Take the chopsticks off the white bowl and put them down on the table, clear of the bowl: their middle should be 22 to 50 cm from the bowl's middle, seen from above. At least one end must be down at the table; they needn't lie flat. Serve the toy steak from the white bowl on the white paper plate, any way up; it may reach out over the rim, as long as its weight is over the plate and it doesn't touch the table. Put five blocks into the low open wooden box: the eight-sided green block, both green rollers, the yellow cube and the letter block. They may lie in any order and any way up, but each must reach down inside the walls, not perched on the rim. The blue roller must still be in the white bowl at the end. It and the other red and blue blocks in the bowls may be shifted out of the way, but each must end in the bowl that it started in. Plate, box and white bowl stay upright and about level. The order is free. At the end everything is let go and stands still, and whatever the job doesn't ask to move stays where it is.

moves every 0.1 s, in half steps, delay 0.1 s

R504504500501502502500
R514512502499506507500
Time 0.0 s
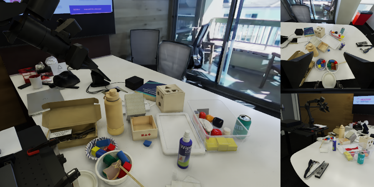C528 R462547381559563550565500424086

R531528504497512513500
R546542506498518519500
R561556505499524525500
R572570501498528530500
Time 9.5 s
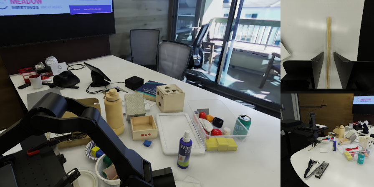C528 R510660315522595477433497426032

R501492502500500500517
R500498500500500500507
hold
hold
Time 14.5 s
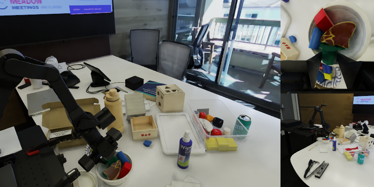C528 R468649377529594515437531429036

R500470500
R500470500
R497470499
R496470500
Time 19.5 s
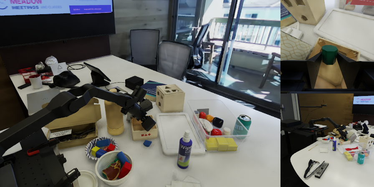C528 R510649442546577544554515417036

R501520502
R502512499
R500506500500500500514
R500502500500500500511
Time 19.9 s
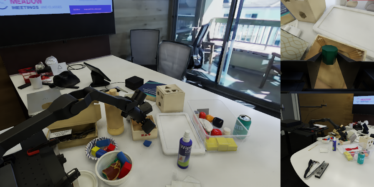C528 R510652443546577545555516418040

R500500500500500500506
R499502498500500500495
hold
hold
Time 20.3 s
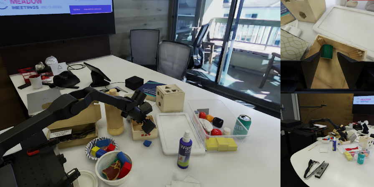C528 R510653443546577545555516418047

hold
hold
R498492496
R497482495
R497474495500500500513
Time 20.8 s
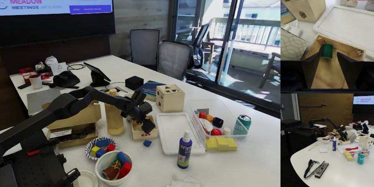C528 R510651442546577545555516418047

R503470496500500500513
R506470495500500500506
R504476495
R505476493500500500514
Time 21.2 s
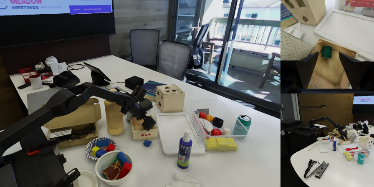C528 R511645441546577545555516418058

R508478489500500500514
R509476486
R511476487
R506484490
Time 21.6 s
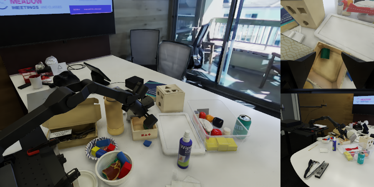C528 R513641439546577545555516418072

R503492496
hold
hold
hold
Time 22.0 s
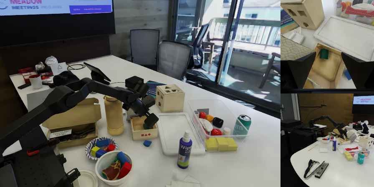C528 R513639438546577545555516418072

R499504494498498501500
R497504472490498503500
R491512444480496506500
R481518415473494509500
R471520391467490510500
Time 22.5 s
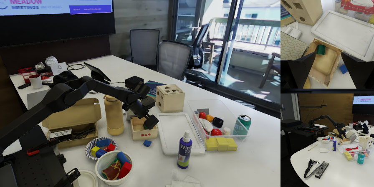C528 R511641429541583538557509418072

R458518371464488514500
R444516360462486517500
R427514353462484522500
R414510351463482524500
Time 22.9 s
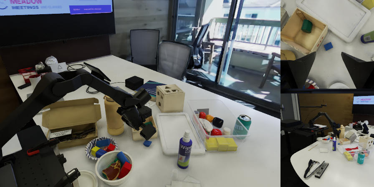C528 R500643402528594519565496424072

R405506355466482526500
R404500367473482525500
R405500382476484524500
R416500404480486522500
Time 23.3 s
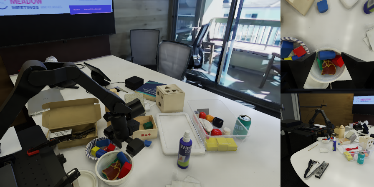C528 R480643373507600501576495435072

R432498429487490518500
R460496458492494511500
R484498481
R496498497
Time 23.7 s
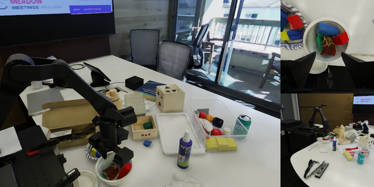C528 R472642365501600496578497438072

hold
hold
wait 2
R510508497507510505500
R519514497513518511500
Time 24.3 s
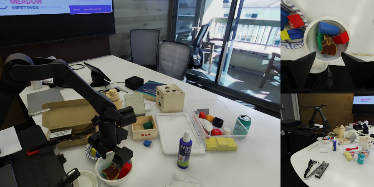C528 R473642365500600497578498437072

R515522499509514509500
R504528503504504503500
R498530501
R498532501
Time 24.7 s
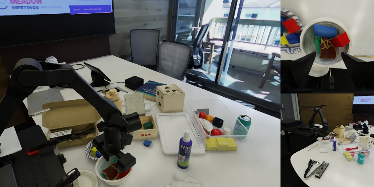C528 R474647365496600502573504432072

R500530500
R500530500
R500518500
R500512500
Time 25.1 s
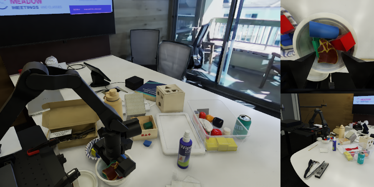C528 R474652365496600502573504432072

R498512501
R497510499498500501495
R500504500498500501495
R500500500500500500490
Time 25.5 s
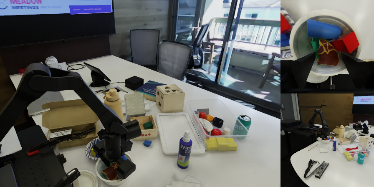C528 R474654365496600501573504432064

R500500500500500500490
R499500498500500500495
R500500500500500500490
R502500499500502500495
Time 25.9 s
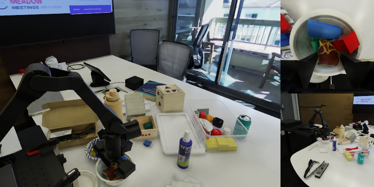C528 R474654365496600501573504432057

R500500500500500500490
R500500500500500500490
R500500500500500500495
R500500500500500500490
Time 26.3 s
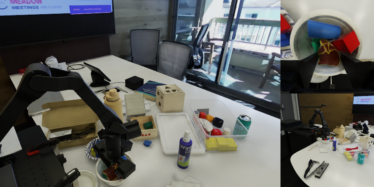C528 R474654365496600501573504432055

R500500500500500500495
R500500500500500500495
R500488500500500500495
R500476500500500500505
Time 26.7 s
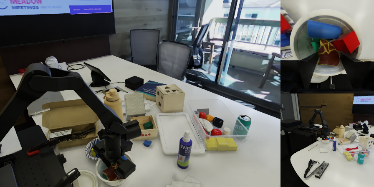C528 R474653365496600501573504432055

R502482499
R501480502
R499476503
R499470503
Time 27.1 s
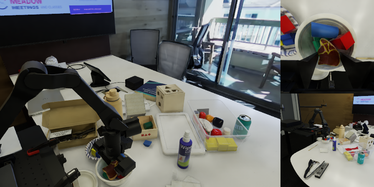C528 R474649365496600501573504432055

R497470504
R497468504
R499474503
R499488503
